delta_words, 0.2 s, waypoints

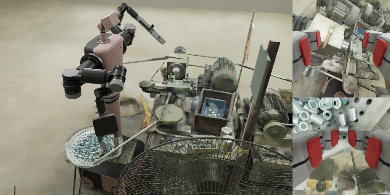R -221 1295 1238, 18 93 -33, 96 -9 28, 27. L 137 864 2047, 73 63 -27, -2 -38 -93, 106. Camera 1318, 0 56 83, 100 0 0

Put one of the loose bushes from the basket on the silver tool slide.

R left 1 down 1 away 2 tipaway 0 open 1 L right 0 open 1
